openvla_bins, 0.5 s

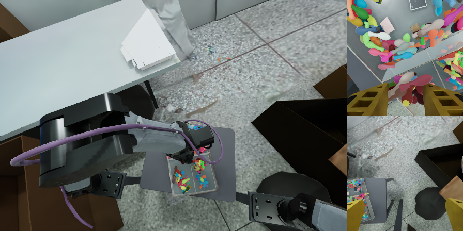R 398 -80 269, 14 -11 98, 99 9 -13, 93. L 25 158 622, 2 40 92, 93 32 -16, 36. Camera 561, -7 -38 -92

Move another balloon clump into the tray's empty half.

128 128 128 128 128 128 255 130 152 137 127 114 94 81
